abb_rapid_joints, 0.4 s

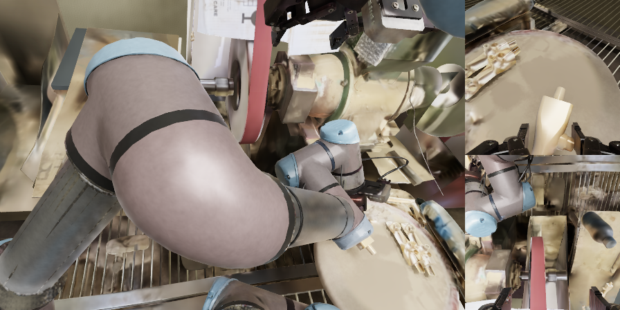R joints 67 -125 95 -86 -78 -21, 353 -174 534, 48 2 -87, -3 100 0, 88. L joints 19 -52 90 -145 -123 242, 232 -460 84, -43 -40 -81, -69 73 0, 52. Camera -6 5 722, 60 -20 -77, -12 -98 15
T_ROB_R: MoveAbsJ [67.3,-124.6,95.0,-86.5,-78.2,-21.2], vmax, fine, tool0;
T_ROB_R: g_MoveTo 87.6;
T_ROB_L: MoveAbsJ [19.3,-52.0,90.2,-144.6,-123.0,241.9], vmax, fine, tool0;
T_ROB_L: g_MoveTo 52.1;

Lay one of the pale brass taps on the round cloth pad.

T_ROB_L: MoveAbsJ [18.7,-46.5,80.4,-135.9,-124.6,249.6], vmax, fine, tool0;
T_ROB_L: g_MoveTo 11.7;
